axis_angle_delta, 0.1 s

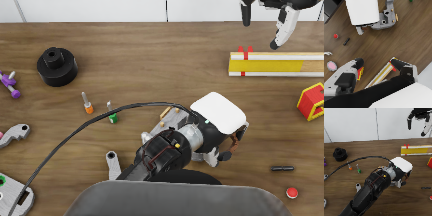R 527 -149 260, -18 23 -96, 78 62 0, 57, tips -5 101 187, -5 177 181, -14 122 115, -33 124 111, -52 127 109. L 388 -91 60, -5 -21 -98, 70 -70 11, 58, tips 9 102 184, 8 179 179, 17 123 114, 36 124 110, 55 127 108. Camera -5 -6 864, 52 5 -85, 0 -100 -6

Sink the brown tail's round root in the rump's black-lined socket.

right position: 0.0 0.0 0.0; rotation: -0.96 0.19 0.20 0.1; gripper: 6.2; thumb: 0.0 0.0 0.0
left position: 0.4 1.2 0.4; rotation: -0.74 0.60 0.29 9.9; gripper: 4.2; thumb: 0.0 0.0 0.0; index: 0.0 0.0 0.0
